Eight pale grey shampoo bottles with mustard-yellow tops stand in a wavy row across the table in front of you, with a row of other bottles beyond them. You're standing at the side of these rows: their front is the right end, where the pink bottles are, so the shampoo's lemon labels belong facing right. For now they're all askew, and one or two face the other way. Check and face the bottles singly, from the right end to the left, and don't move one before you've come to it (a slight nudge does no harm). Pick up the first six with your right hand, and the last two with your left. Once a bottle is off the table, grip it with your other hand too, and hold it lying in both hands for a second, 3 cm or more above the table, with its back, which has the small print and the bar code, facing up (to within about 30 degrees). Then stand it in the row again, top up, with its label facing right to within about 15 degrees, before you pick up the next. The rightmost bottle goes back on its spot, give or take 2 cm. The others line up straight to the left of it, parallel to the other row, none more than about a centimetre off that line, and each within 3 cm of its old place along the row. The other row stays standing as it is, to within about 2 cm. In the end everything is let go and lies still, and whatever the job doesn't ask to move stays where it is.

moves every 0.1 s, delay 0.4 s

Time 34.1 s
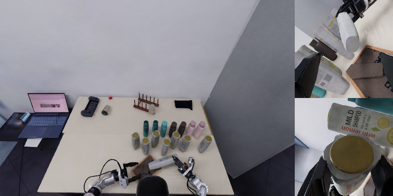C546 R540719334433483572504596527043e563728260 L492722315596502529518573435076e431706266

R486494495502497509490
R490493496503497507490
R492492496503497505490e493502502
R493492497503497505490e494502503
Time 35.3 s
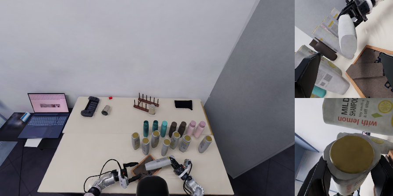C546 R536720332434477572493597524043e557730260 L492722315596502529518573435076e431706266

hold
hold
hold
L514499505
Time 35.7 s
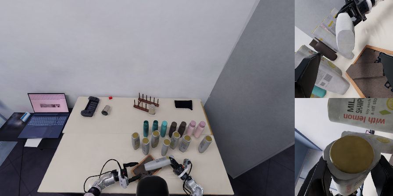C546 R535719332434474571491596526043e557730260 L492722315596502529518573435076e431706266

L528498509499500499500
L532500508
L533504507
L531503507
L530503507
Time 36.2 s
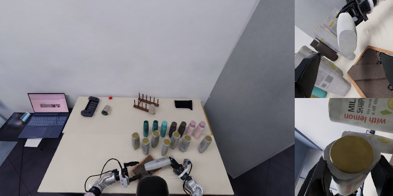C546 R535719332434474571491596526043e557730260 L496720317596500529520574435076e432707267

L521504504
L518504503499500501479
L516503502500501501479
L515501501500501501489
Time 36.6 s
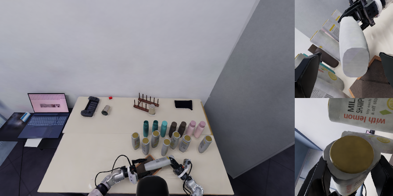C546 R535719332434475571491596526043e557730260 L507720321596500529520573434076e436712272

L510502500
Re495501503 L507502499
Re495501503 L507501499
L506501498501501500460
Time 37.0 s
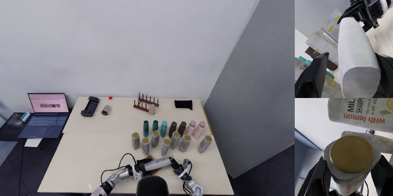C546 R535719332434475571491596526043e556731260 L512720322596501530520572434056e438714274

L504501498501501500460
L503499498501501500474
L502498499501500500477
L502498499501500500477
